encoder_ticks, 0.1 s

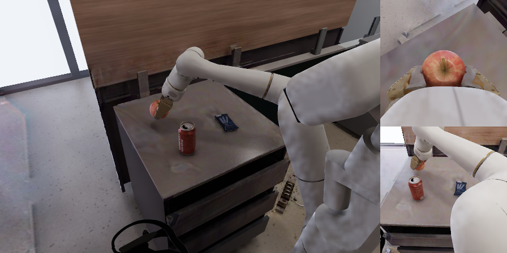R joints 24 28 19 52 -7 70 -10, 726 125 87, 40 38 -83, 76 -64 7, 76. Camera -55 486 676, 65 -43 -63, -55 -84 0
2318,2367,2265,2637,1967,2846,1929,76

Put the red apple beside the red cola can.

2318,2362,2265,2636,1967,2844,1929,35
